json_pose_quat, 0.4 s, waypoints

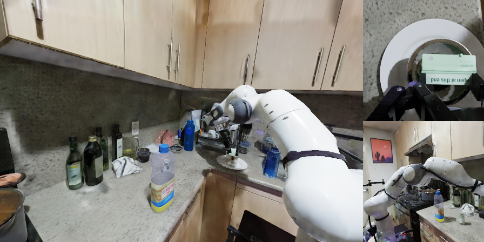R 357 -580 109, -47 -1 -88, -8 100 3, 58. Camera 146 380 468, 58 -80 -17, -80 -59 7
{"arm": {"position": [0.357, -0.580, 0.109], "rotation": [0.240, 0.041, -0.970, -0.003], "gripper": 0.058}}

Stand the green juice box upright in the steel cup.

{"arm": {"position": [0.358, -0.583, 0.104], "rotation": [0.243, 0.034, -0.969, 0.008], "gripper": 0.059}}
